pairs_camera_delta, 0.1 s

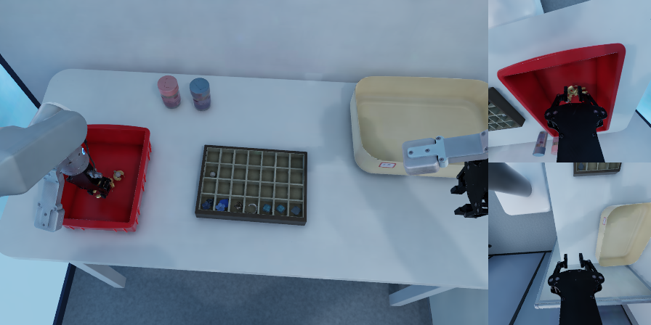R 353 59 634, 0 45 89, 7 -89 45, 29. L -329 63 877, -1 46 89, -97 -23 11, 24. Camera 862, 0 -45 -89

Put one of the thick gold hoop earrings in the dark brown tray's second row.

R: position x=+0 y=+0 z=+0 rotation rx=-0.1 ry=+0.0 rz=+0.0 grip=+1 | L: position x=+12 y=-21 z=-34 rotation rx=+0.7 ry=+0.4 rz=+0.0 grip=-5
